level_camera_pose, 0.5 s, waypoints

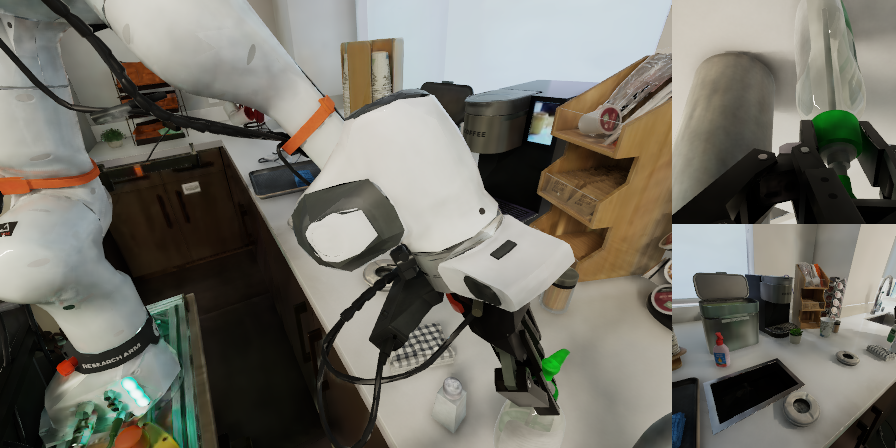R 191 347 216, 45 86 -22, 42 2 91, 30. Camera 484, -4 49 87, 100 9 0
R548587304545586478542502591030

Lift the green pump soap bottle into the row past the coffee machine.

R564578312548587489522500597000
